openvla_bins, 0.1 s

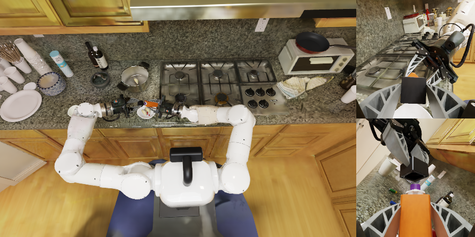R -182 -91 1148, -97 -23 10, 20 -95 -23, 34. L -232 -87 1102, 88 -18 44, 33 90 -30, 30. Camera 1092, -2 -49 -87

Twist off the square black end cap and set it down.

128 128 128 128 128 128 62 127 128 127 128 128 128 48
